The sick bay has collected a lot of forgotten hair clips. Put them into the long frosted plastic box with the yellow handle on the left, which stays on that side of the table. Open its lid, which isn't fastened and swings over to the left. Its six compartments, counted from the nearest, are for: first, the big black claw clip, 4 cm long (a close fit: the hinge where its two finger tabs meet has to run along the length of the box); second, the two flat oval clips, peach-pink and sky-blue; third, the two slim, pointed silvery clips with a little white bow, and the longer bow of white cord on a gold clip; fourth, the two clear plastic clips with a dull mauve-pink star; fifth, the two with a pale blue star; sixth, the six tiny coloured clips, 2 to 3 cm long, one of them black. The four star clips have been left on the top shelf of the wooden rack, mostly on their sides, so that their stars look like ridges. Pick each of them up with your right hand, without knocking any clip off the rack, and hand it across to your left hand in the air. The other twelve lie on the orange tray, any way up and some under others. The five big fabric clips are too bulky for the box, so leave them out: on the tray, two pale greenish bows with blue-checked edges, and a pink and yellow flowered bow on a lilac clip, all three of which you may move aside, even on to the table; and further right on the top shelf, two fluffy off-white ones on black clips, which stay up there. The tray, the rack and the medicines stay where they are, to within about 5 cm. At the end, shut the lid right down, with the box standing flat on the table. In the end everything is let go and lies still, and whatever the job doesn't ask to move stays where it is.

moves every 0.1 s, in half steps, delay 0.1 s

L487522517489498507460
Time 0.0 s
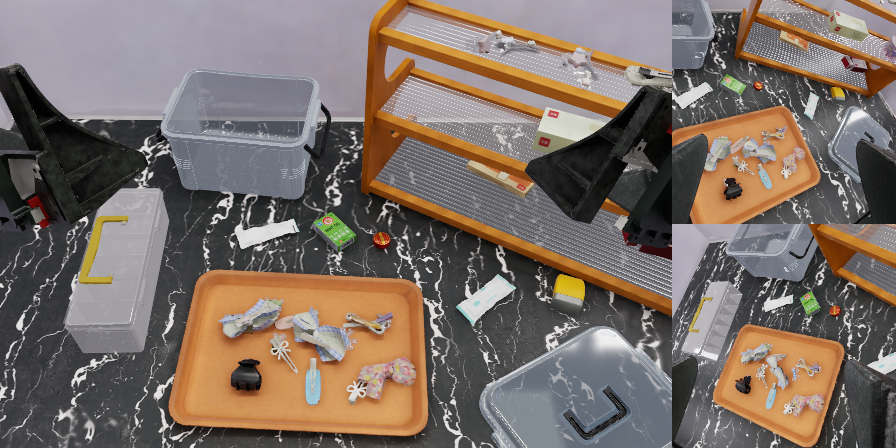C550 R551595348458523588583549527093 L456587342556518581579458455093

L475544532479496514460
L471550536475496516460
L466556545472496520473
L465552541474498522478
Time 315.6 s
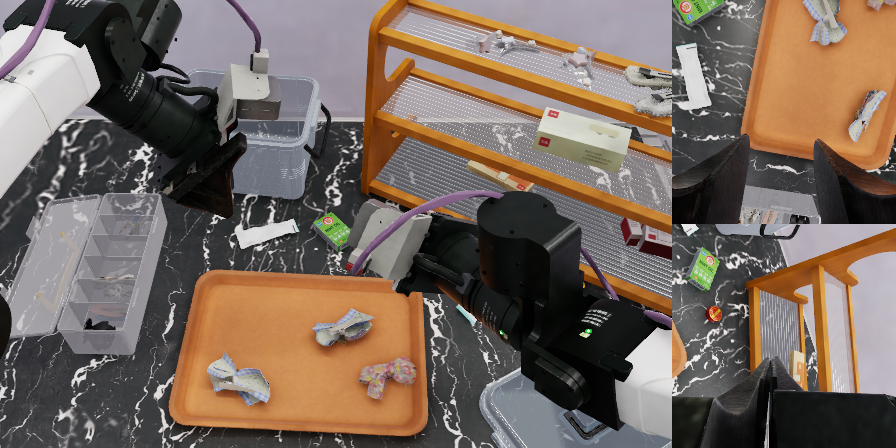C550 R519631364448525582534419547000 L474633372564577504511497401039

R404444504557474507500 L538478451493532489500
R404444502555474508500 L525482462491522491500
R408438501553474510500 L514486471491512491500
R426426502547480514500 L512486477491508491500
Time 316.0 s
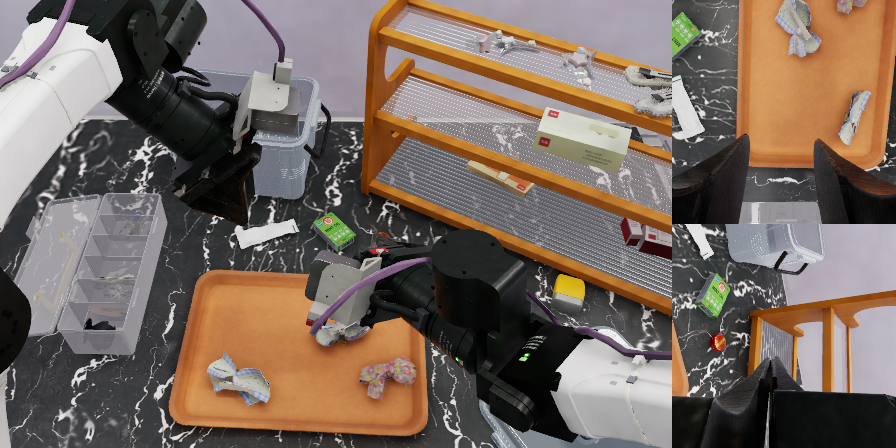C550 R510639364442522578522412541000 L478632368564576497499497400039

R434420499543480517500 L513486481493506491500
R438418497542480519500 L511486481493504491500
R435424495538480519500 L511488485493504493500
R439432493534482517500 L507490489496502494500
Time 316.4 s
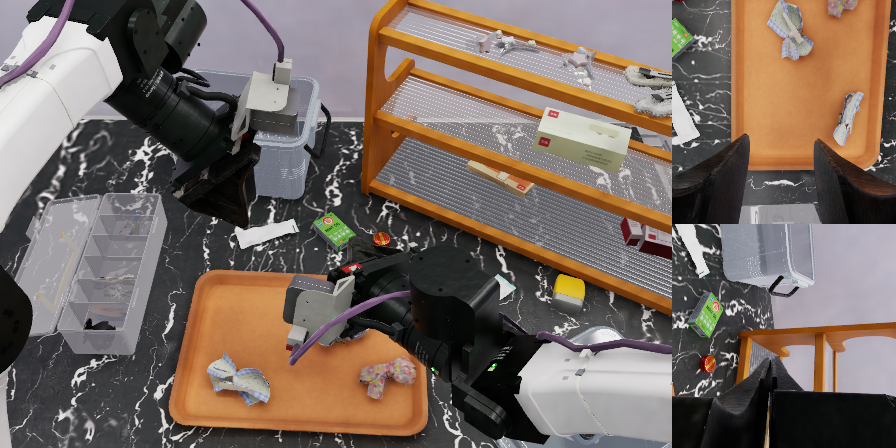C550 R504641365438517577516407533000 L479631366566575494497495400039

R443430493530482518500 L504494494
R449426492530482520500
R451424492528484522500
R449426492528484522500
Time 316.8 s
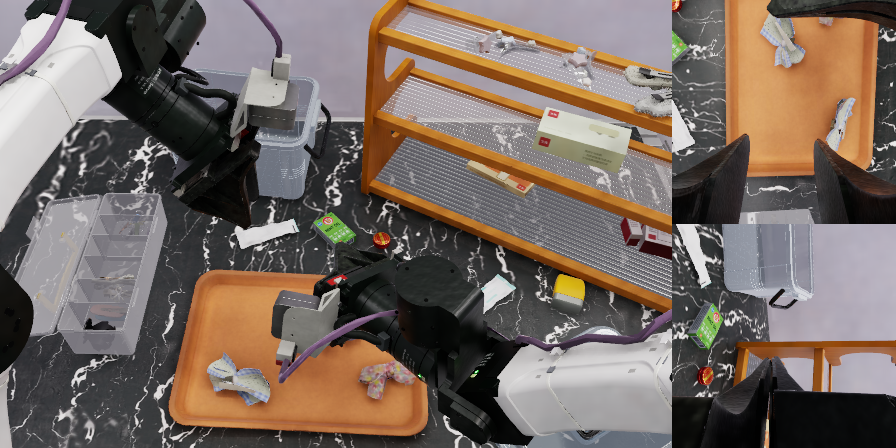C550 R500643365436516575511405529000 L479630365568573492496493400039

R449428490526484520500
R451426490526484520500
R457422491524484522500
R461416491522486524500
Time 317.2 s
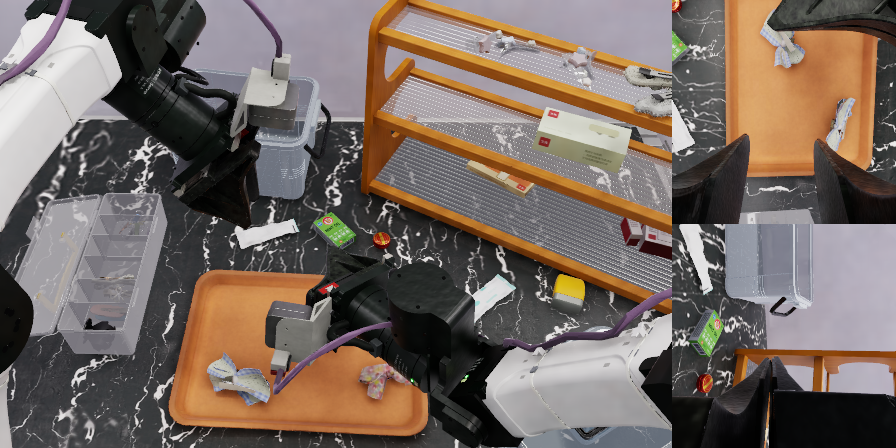C550 R498645365435515574508404526000 L480630365568573492496493400039

R463416493520486524500
R465416493520488524500
R465418493520488524500
R467420495518490525500
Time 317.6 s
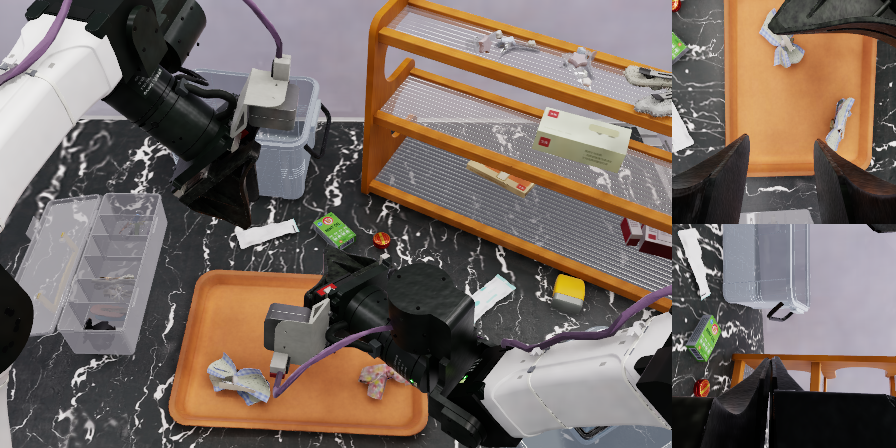C550 R497644364433512573509404525000 L479630365568573492496493400039

R474428498516492521500
R484440501513496517500
R492458503509500513500
R500476502505500508500
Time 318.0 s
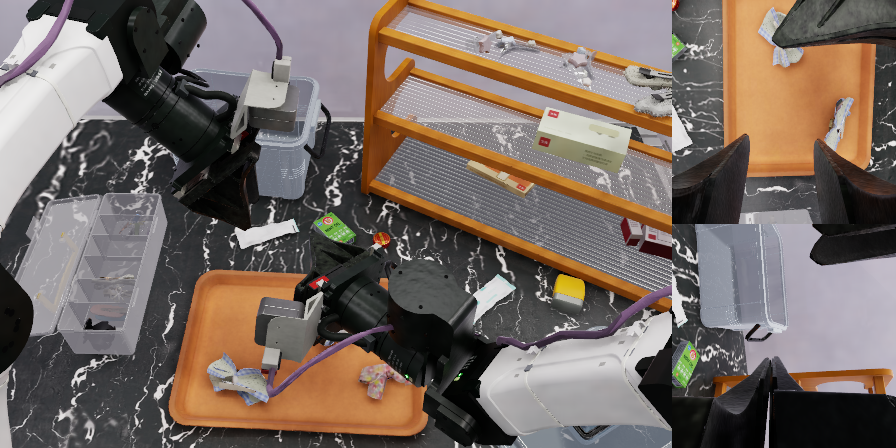C550 R493636364429502571516403519000 L479630365567573492496493400039

R502490500
R502498502
hold
hold
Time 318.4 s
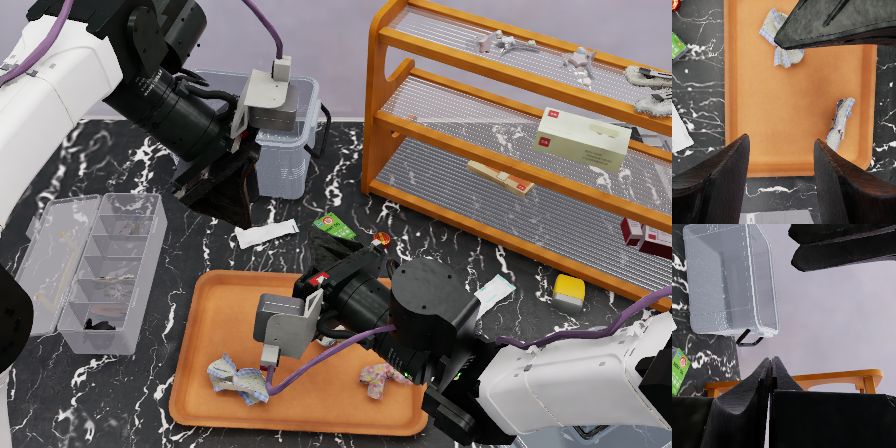C550 R493635364429500570517403518000 L480630365568573492496493400039

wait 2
R532478503487510507524
R564456503475518514524
R591436505466526521519
R607436507460532521500
R609462513451534518500
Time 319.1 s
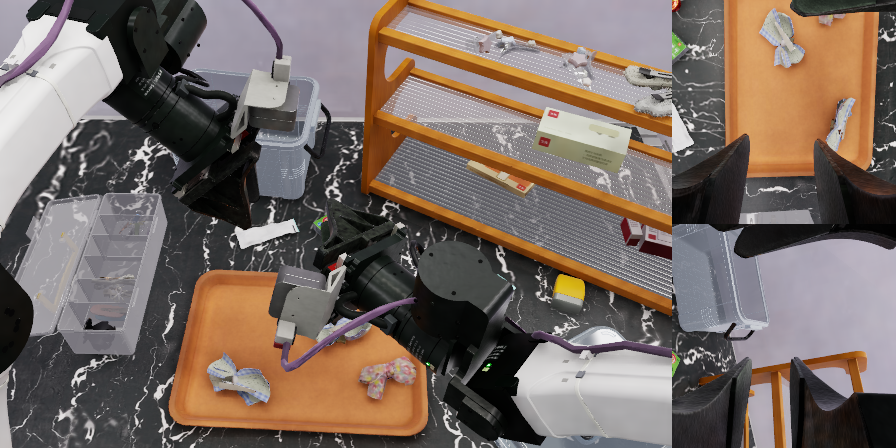C550 R502619363434495575532408522024 L480630365568573492496493400039

R607494513443534513500
R607510513437532509500
R607510509437532509500
R607506507437532511500
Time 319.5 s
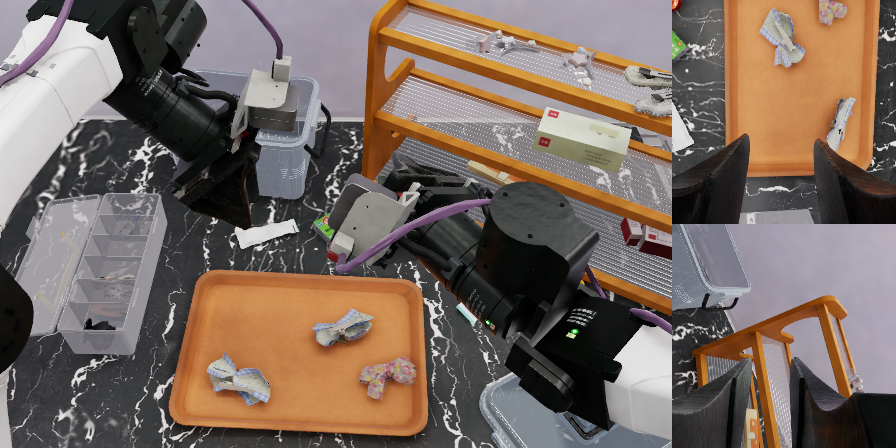C550 R517607365445501584548419533024 L479630365567573492496493400039

R607504503437532513500
R604508502437530513500
R600510498437528513500
R590516495439524513500
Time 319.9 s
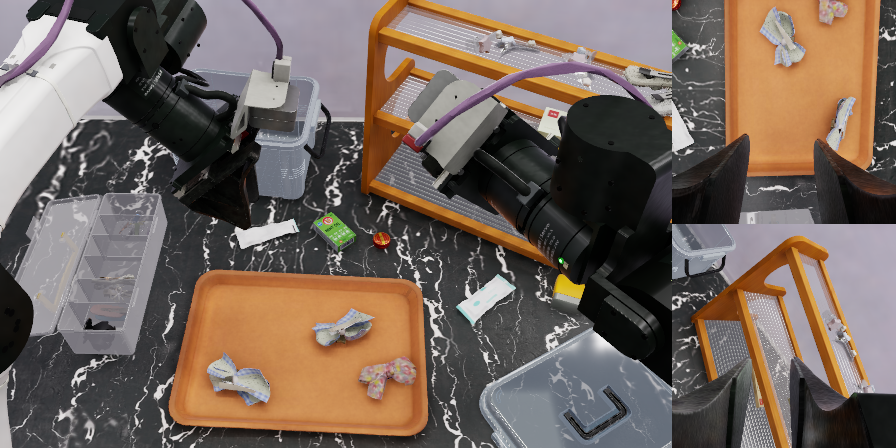C550 R534596367459512590563433538024 L479630365567574492496493400039

R582516491439520513500
R574522492441518513500
R568528497441518513500
R560540503443516513500
